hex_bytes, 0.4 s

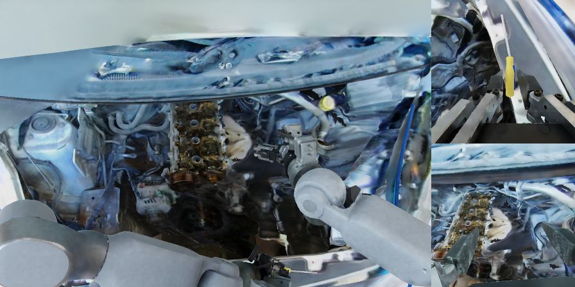R 144 844 507, -17 58 80, 98 1 21, 88. L 154 985 189, 56 79 26, -25 46 -85, 21. Camera 1960, -1 87 50, 100 1 0

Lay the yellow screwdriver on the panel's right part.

8008008008008008000007DA81483C7FD8067FAF67
